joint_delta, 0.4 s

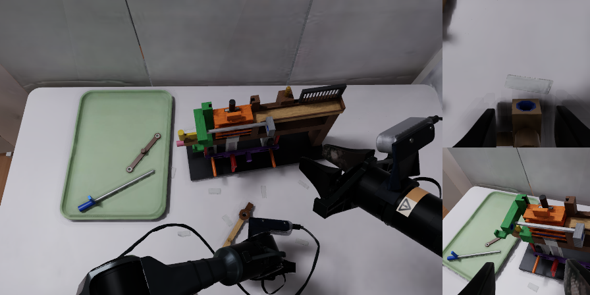R joints 25 55 -58 20 37 -4, 263 -133 387, 67 59 -45, 50 -81 -31, 45. L joints -67 125 -79 1 48 -63, 149 -61 20, 0 0 -100, -11 -99 0, 39. Camera 67 12 864, 41 -1 -91, -1 -100 0

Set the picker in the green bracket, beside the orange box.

R500500500500500500501 L500507502503489496501
